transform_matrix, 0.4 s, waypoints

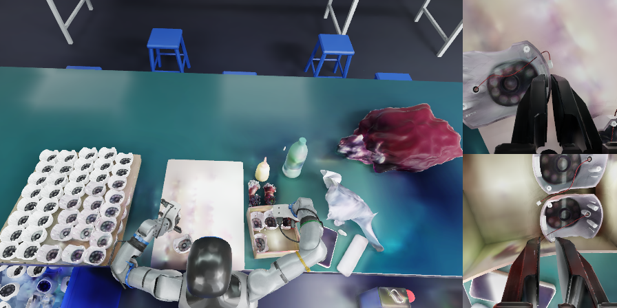R 277 -288 106, 5 9 -99, 100 -7 4, 13. L 296 175 60, 53 -27 -80, -44 -90 1, 5. Camera -148 -29 1180, 57 -1 -82, 1 -100 2
right matrix: 0.061 0.997 0.049 0.277 0.994 -0.065 0.091 -0.288 0.094 0.043 -0.995 0.106; gripper: 0.013
left matrix: 0.721 -0.441 0.534 0.296 -0.350 -0.898 -0.268 0.175 0.598 0.007 -0.802 0.060; gripper: 0.005

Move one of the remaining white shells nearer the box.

right matrix: 0.061 0.997 0.049 0.277 0.994 -0.065 0.092 -0.288 0.095 0.043 -0.995 0.106
left matrix: 0.557 -0.668 0.494 0.325 -0.329 -0.723 -0.607 0.082 0.763 0.176 -0.622 0.081; gripper: 0.000
